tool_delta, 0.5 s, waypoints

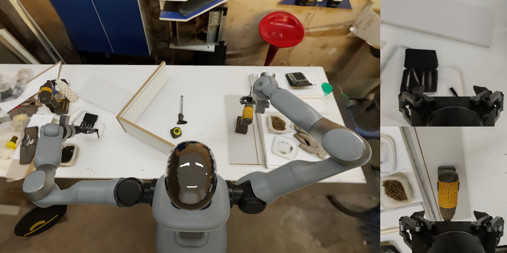R 325 934 622, 8 94 33, -97 0 23, 102. L -644 1170 614, 19 83 52, 97 -9 -22, 102. Camera 1230, -1 88 47, 100 1 0

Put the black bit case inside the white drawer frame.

R500500500500500500501 L516427519516489501500
